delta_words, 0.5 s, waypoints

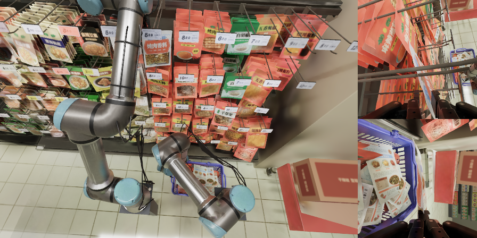R 155 1518 358, 89 41 -19, 40 -91 -8, 2. L -135 474 762, 40 90 17, -10 23 -97, 22. Camera 1941, 2 85 53, 100 -2 0

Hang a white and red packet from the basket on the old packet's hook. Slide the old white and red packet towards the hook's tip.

R right 0 tipaway 0 close 1 L up 2 near 1 tipaway 0 close 1
